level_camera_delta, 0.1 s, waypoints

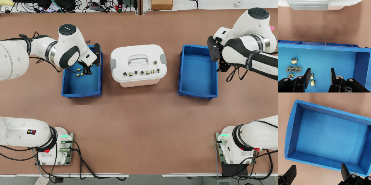R 414 800 462, 0 100 1, -12 -1 99, 90. L -302 888 475, -3 100 1, 12 1 -99, 44. Camera 1040, -1 94 35, 100 1 0

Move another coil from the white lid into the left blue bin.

R500500500499500500500 L582459489499497497501
